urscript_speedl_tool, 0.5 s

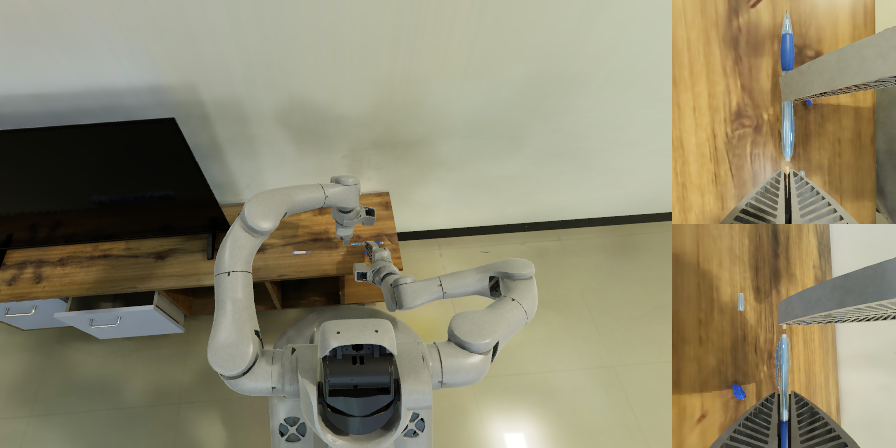R 91 1216 641, -20 56 80, -1 -82 57, 7. L 10 1211 649, 0 100 0, 4 0 -100, 1. Camera 1264, -2 86 52, 100 2 0

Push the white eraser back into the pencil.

speedl(in_tool([0.000, 0.000, 0.000, 0.00, 0.00, 0.00]), a=5) # right
rq_move(252) # right
speedl(in_tool([0.010, 0.002, 0.000, 0.00, 0.00, 0.00]), a=5) # left
rq_move(255) # left
